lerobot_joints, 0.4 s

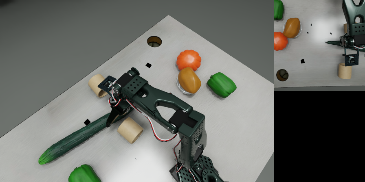R joints -9 22 -14 83 90, 226 42 76, -2 0 -100, 11 -99 -1, 77. Camera 74 139 553, 34 -30 -89, -64 -77 2
{"j1.pos": -9.2, "j2.pos": 22.1, "j3.pos": -13.7, "j4.pos": 82.8, "j5.pos": 89.9, "grip.pos": 66}

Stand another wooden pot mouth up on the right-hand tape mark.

{"j1.pos": -7.0, "j2.pos": 20.3, "j3.pos": -7.1, "j4.pos": 62.2, "j5.pos": 89.7, "grip.pos": 67}
